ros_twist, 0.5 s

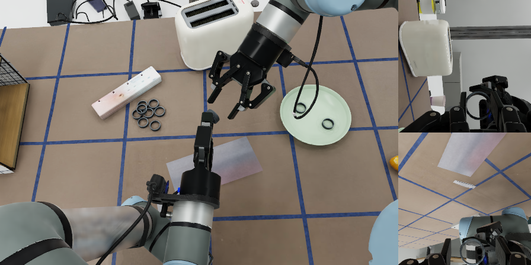R 499 -44 253, -55 56 -61, -72 -70 1, 54. L 468 -12 252, 99 -13 0, 0 0 100, 31. Camera 181 -21 813, 42 4 -90, -3 -100 -6

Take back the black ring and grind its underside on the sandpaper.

right_twist: {linear: {x: -0.003, y: 0.000, z: 0.000}, angular: {x: 0.00, y: 0.00, z: 0.00}}
right_gripper: {position: 0.054}
left_twist: {linear: {x: 0.000, y: 0.000, z: -0.001}, angular: {x: 0.00, y: 0.00, z: 0.00}}
left_gripper: {position: 0.000}
